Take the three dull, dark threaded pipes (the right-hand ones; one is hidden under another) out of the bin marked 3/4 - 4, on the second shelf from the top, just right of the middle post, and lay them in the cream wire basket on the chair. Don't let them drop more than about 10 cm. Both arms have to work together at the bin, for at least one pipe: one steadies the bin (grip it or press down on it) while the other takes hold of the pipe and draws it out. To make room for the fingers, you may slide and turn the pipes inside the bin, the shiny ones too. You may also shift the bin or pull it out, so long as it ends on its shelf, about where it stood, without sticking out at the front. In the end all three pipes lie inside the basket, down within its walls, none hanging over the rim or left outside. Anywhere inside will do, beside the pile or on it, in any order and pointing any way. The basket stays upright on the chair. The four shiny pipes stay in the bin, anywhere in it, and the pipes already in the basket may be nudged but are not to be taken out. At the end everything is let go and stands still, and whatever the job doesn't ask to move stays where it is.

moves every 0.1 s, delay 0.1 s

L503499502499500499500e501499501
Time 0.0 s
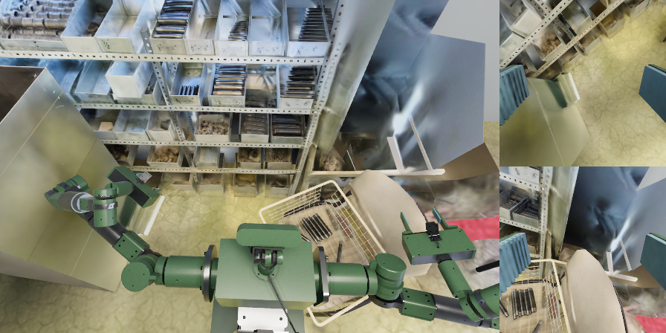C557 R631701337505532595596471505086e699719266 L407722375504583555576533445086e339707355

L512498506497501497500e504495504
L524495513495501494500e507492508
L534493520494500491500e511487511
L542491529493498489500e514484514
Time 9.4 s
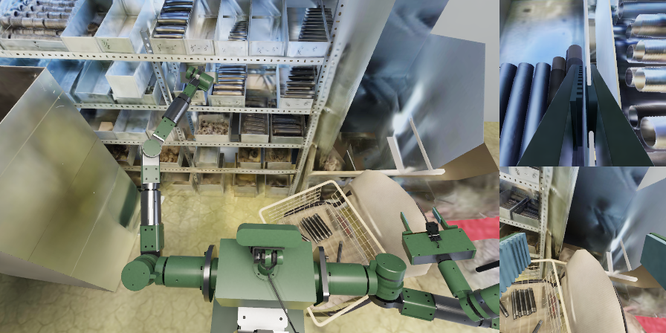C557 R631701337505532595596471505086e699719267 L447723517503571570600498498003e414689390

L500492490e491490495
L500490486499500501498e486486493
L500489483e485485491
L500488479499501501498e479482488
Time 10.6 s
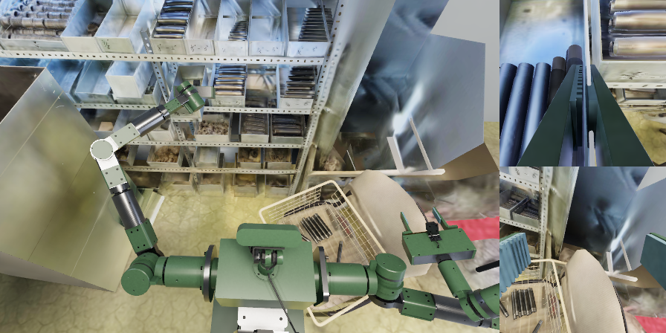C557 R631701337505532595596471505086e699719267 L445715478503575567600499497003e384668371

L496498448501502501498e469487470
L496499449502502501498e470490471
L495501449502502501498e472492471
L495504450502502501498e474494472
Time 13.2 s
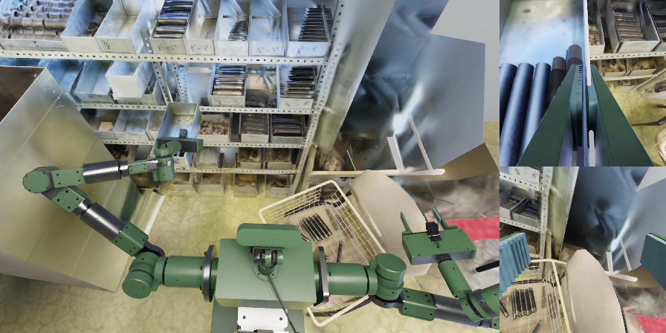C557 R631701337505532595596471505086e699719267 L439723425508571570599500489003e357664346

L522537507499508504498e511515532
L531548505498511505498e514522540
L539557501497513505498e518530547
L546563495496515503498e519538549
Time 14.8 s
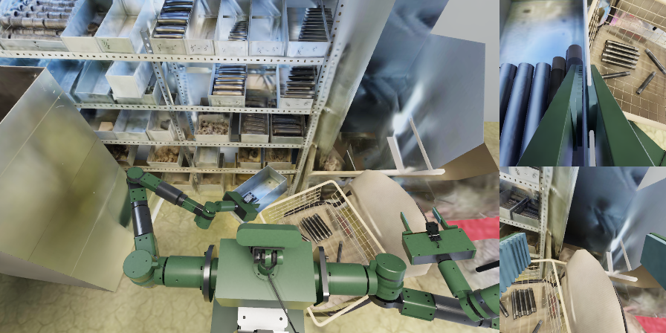C557 R631701337505532595596471505086e699719267 L510792383564570533562479424003e386736390

L501500497
hold
hold
hold
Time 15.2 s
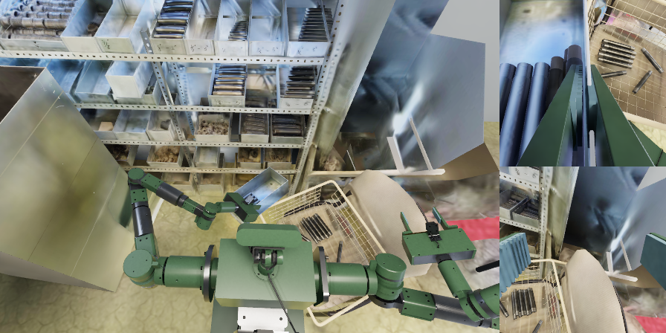C557 R631701337505532595596471505086e699719267 L510792383564570533562479424003e386737390

hold
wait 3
R499501500500500500460
R498501501500500500460
R499500501500500500460
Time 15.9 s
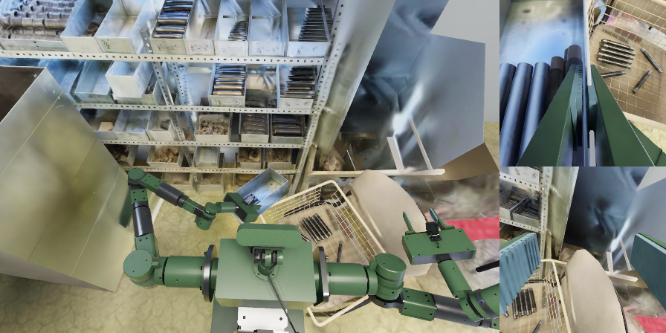C557 R631701337505532595596471505050e699719266 L510792382564570532562479424003e386737390

R500500500500500500460
R500500500500500500465
R500500500500500500484
hold
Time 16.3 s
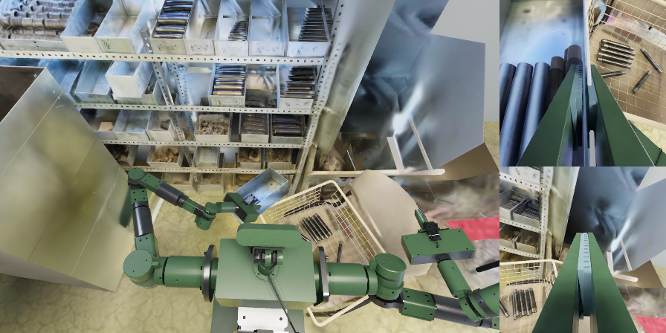C557 R631701337505532595596471505000e698718266 L510792382564570532562479424003e386737390

hold
Re500498499
R500499499497501502500e499494495
R501498498494503504500e497486489
R501496497492504505500e495480485
R499494497491505507500e492473483
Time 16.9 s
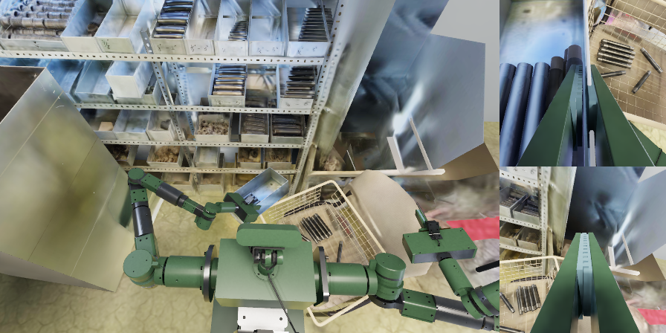C557 R631700337506537593597475503000e697714263 L510792382564570532562479424003e386737390

R498492499488507508500e489465482
R497490501486508509500e485456482
R495488504485509510500e482450486
R492487508484511510500e477442491
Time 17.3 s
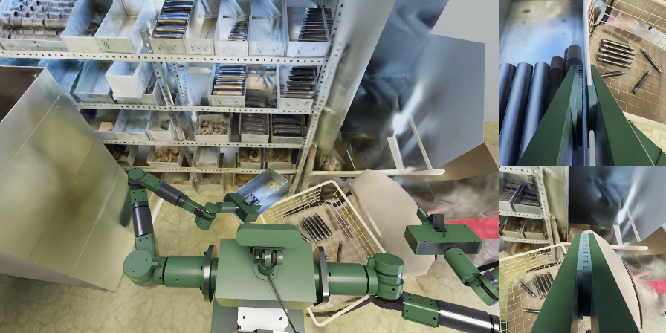C557 R630695337509556582599491495000e690695257 L510792382564570532562479424003e386737390

R488486514483513509500e472434499
R484485520483514509500e466430508
R479486527484514508500e462430520
R474490535483515507500e456429533
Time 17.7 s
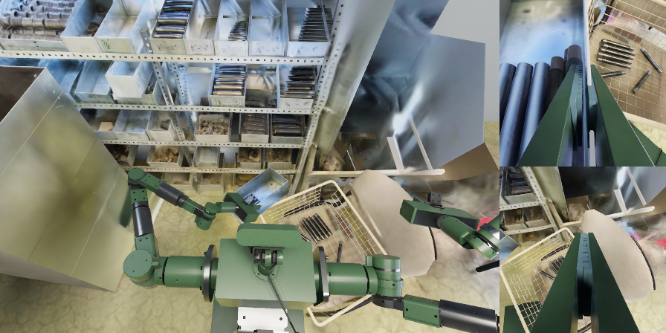C557 R624689345514576564597503475000e677667261 L510792382564570532562479424003e386737390

R468496542483515506500e451432545
R462502549483516505500e445437558
R457511553484516504500e441447569
R453521556485515502500e439459577
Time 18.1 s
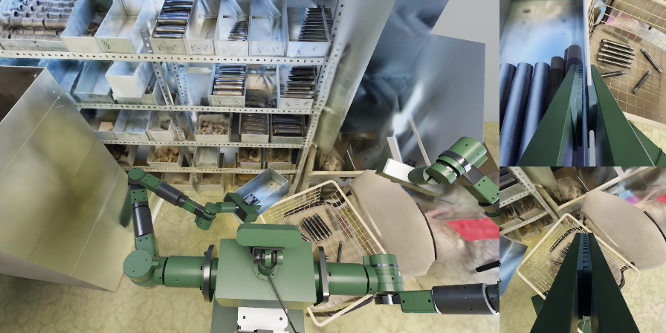C557 R609688366518590541587505452000e655643284 L510792382564570532562479424003e386737390

R448530556486514501500e435472582
R442543555486512501500e433485587
R438552550487511500500e432499586
R435562544487511500500e430512586
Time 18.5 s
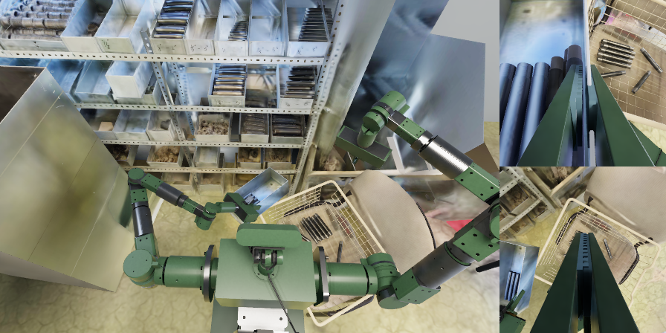C557 R585705390521596518576496435000e629635318 L510792382564570532562479424003e386737390

R434567536488509500500e433524578
R433572526488508500500e435534572
R432576516488507500500e437542564
R436574506489506500500e442546553
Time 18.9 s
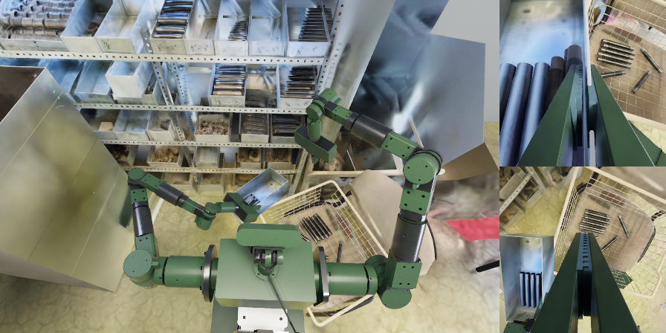C557 R557734403521598498566485427000e604646350 L510792382564570532562479424003e386737390

R438571497491505500500e446548543
R442567489491504500500e452548533
R445561484491504501500e456547526
R452553481492503501500e462542519
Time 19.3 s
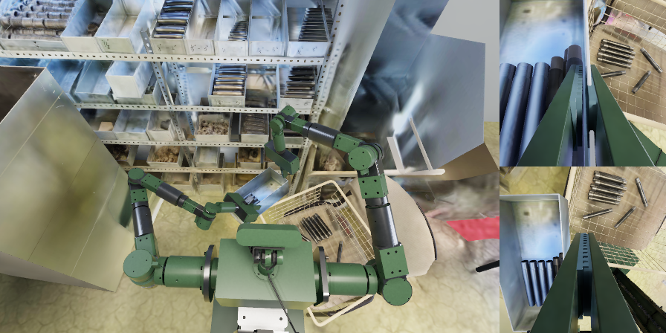C557 R532762401519597484561476425000e583665367 L510792382564570532562479424003e386737390

R460544480494502501500e469536513
R469533482495502501500e477527508
R477523486496502501500e483520505
R487513492e490512502
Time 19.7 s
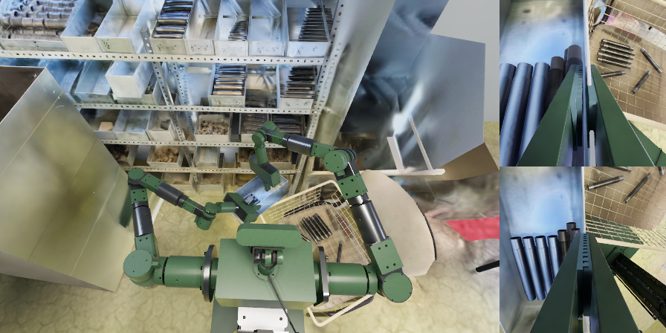C557 R518777395516596476559471425000e573677372 L510792382564570532562479424003e386737390

R496505497e497504501
hold
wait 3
R501506502499498500500
R502511504499497500500
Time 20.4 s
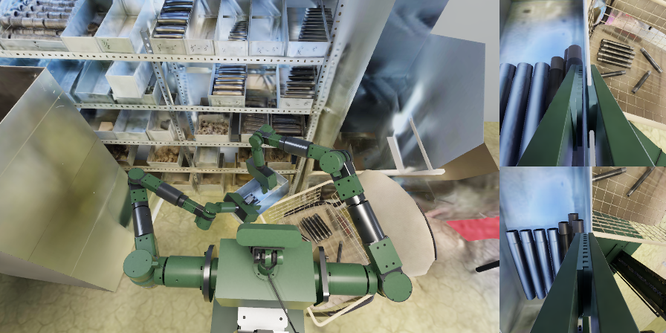C557 R517779395516596475559471425000e571680373 L510792382564570532562479424003e386737390

R502508502
R502508502500498500500e507514509
R503511503500497500500e508518511
R501508502
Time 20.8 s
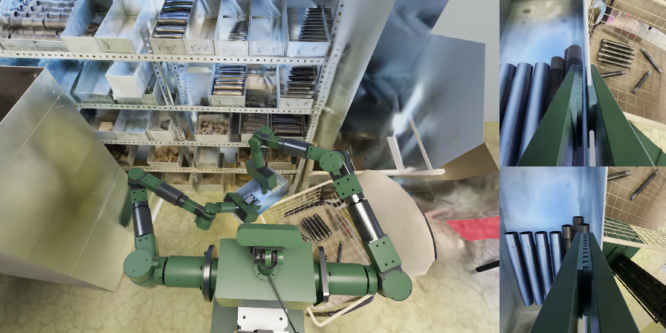C557 R517783396517596476562471427000e572685375 L510792382564570532562479424003e386737390

R503508502
R504511501499499500500
R503508500
R503508500e507510507
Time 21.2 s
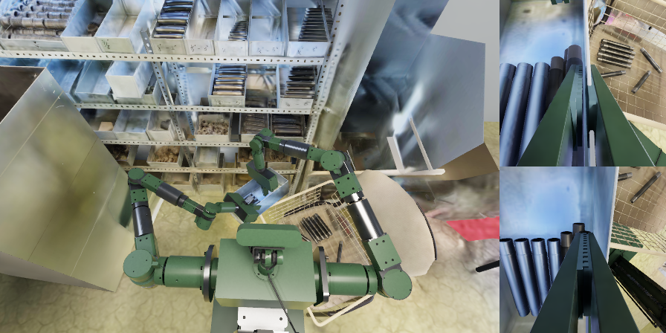C557 R519787396518595475563469428000e574688377 L510792382564570532562479424003e386737390

R505511500e509512508
R504508500
R503508500
R504511500
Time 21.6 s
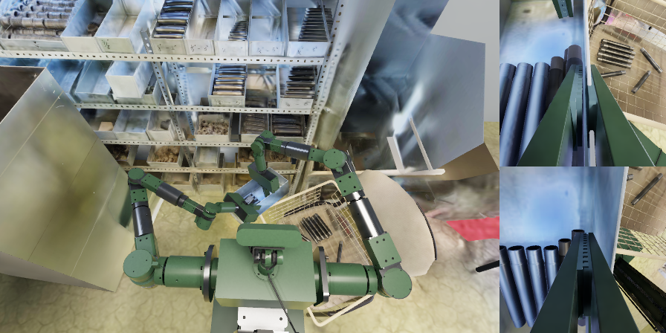C557 R520791396517595475563470429000e576691379 L510792382564570532562479424003e386737390

R503508500
R504508500e507511506
R505512500e509513507
R503508499
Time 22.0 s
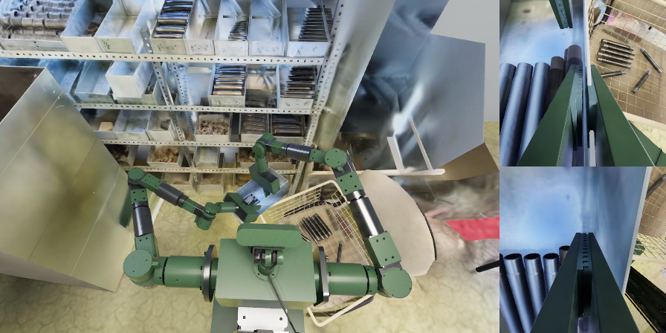C557 R522794396518595475563470429000e578694381 L510792382564570532562479424003e386737390

R503508500
R504511500
R503508500
R501507498e505510504
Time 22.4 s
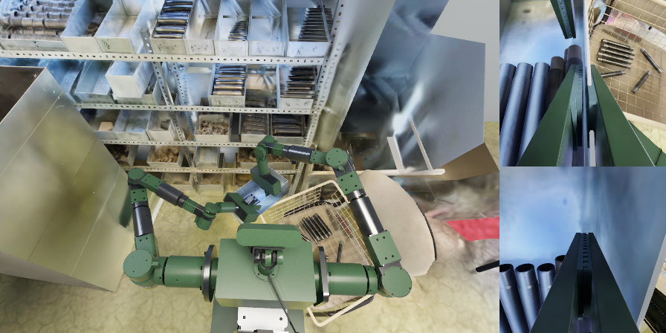C557 R523798396518595475563469429000e579697382 L510792382564570532562479424003e386737390

R500509496e505512504
R496506494
R493501494
R493499494
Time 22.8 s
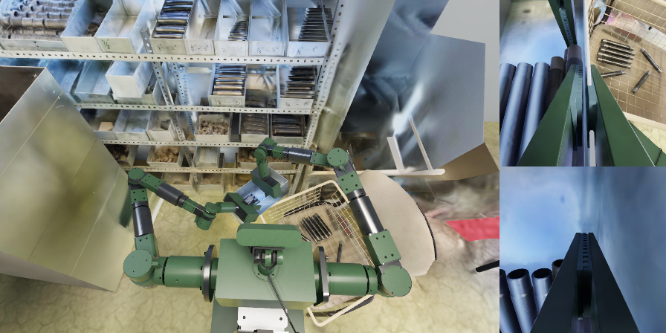C557 R522801394518595475563470428000e580700383 L510792382564570532562479424003e386737390

R493499493
R493500493
R492500492e498507501
R492500492e499509502
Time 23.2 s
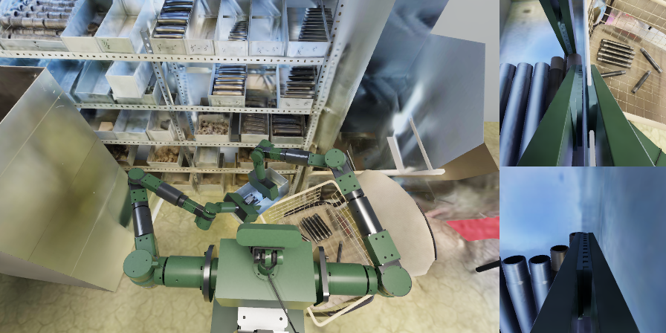C557 R519801392518595475563470428000e578700382 L510792382564570532562479424003e386737390

R492500492
R492501499
R491502505
R494501503
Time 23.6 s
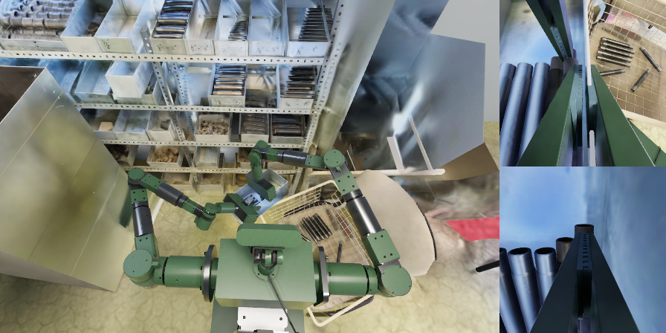C557 R517801392519595476563469428000e576703383 L510792382564570532562479424003e386737390

R495502502
R493502504e497513501
R494501503e498514502
R499500501
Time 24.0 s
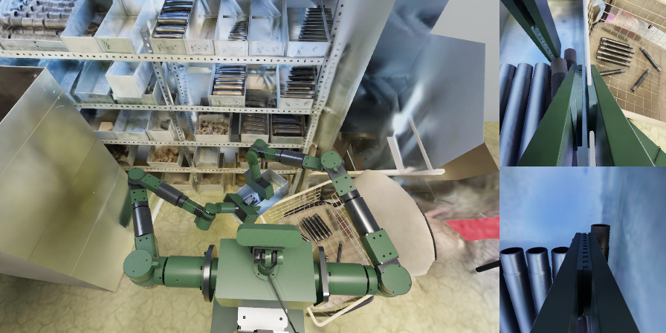C557 R515802394519595476563470428000e575706383 L510792381564570532562478424003e386737390

R503499501
R504499501
R505499502
R503499501
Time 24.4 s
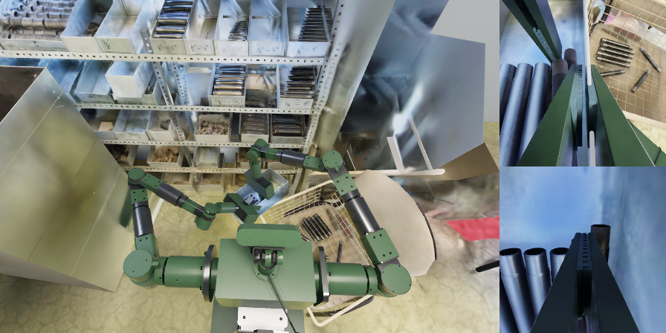C557 R516802394518595475563469428000e576707383 L510792382564570532561478424003e386737390

R500499500500500500528
R500500500500500500528e502506502
R500500500500500500518e503506502
hold
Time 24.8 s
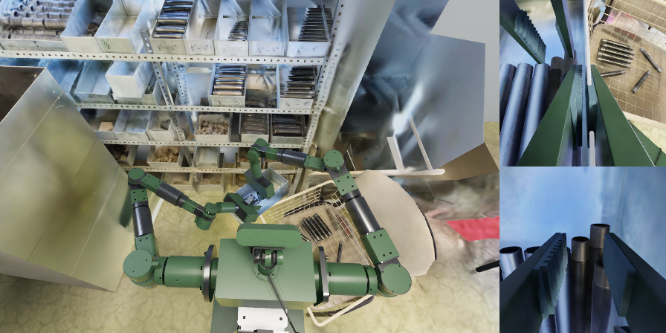C557 R516801394518595476563470428028e577707384 L510792382564570532562479424003e386737390

hold
hold
R493494495501500501500
R487488490503500503500
R491491493502500502500
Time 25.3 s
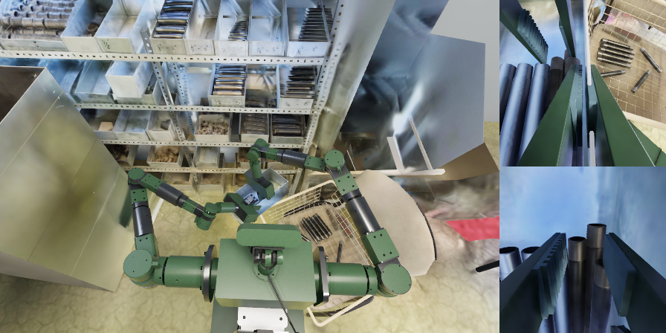C557 R515799393518596478563472428028e577707384 L510792381564570531561478424003e386737390

R496497497
R498499498
R498499498
R497500498
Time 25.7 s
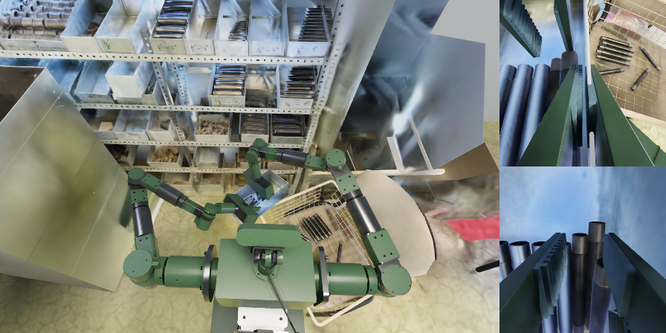C557 R515798394517596479563473428028e577705383 L510792381564570531561478424003e386737390

R497500498
R498500498
R498499497
R496501500
R494503503
R493504504
